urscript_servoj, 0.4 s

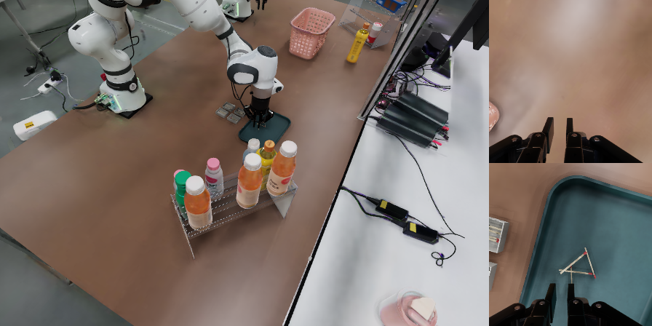R joints 0 34 17 -115 -17 146 -77, 574 -347 27, 0 -2 -100, 96 27 -1, 16. L joints -58 -9 4 -129 0 125 2, 320 124 292, 4 -7 -100, -80 -60 1, 18. Camera 888 -1139 884, -24 54 -81, 87 49 6
servoj([-0.0040, 0.5887, 0.2894, -2.0110, -0.2982, 2.5510, -1.3391]) # right
rq_move(209) # right
servoj([-1.0106, -0.1581, 0.0773, -2.2591, 0.0013, 2.1755, 0.0323]) # left
rq_move(202) # left

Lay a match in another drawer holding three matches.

servoj([-0.0096, 0.6411, 0.2933, -1.9668, -0.2955, 2.5616, -1.3669]) # right
rq_move(208) # right
rq_move(203) # left
